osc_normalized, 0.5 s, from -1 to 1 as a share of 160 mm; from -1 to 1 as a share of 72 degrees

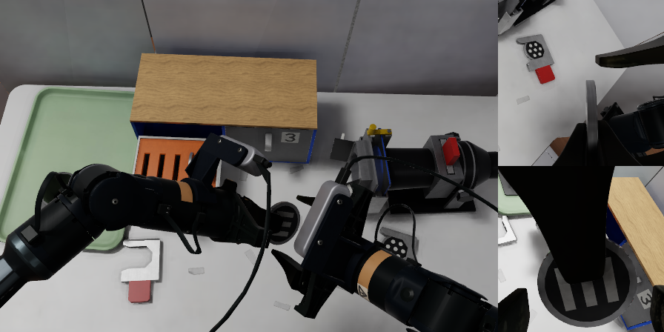R 198 -57 349, 56 61 -56, 83 -40 40, 71. L 204 -29 354, 11 -80 -59, -56 -54 62, 5. Camera -17 -7 956, 44 1 -90, 3 -100 0

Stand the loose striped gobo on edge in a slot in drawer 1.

[0.026, -0.264, -0.351, -0.004, 0.179, -0.193, -0.43, -0.019, 0.273, 0.175, 0.013, 0.003, 0.008, 1.00]
